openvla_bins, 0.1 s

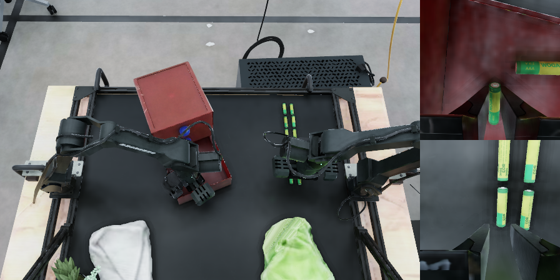R 263 113 1036, -16 41 90, 99 8 14, 19. L -53 132 1064, 11 40 91, -57 -73 39, 9. Camera 1037, -1 -42 -91

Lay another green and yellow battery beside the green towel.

125 127 127 128 123 130 60 128 128 128 128 128 128 0
